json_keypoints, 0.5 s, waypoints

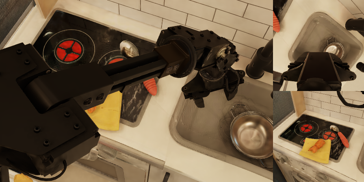R 316 -192 140, 11 -20 -97, 55 -81 22, 43. Camera 33 -168 666, 41 17 -90, 39 -92 0
{"arm": {"points": [302.6, -168.7, 257.1, 298.3, -166.9, 133.1, 332.9, -217.6, 147.2]}}

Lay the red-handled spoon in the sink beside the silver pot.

{"arm": {"points": [336.4, -66.6, 241.1, 313.5, -45.1, 120.8, 360.3, -89.4, 121.3]}}
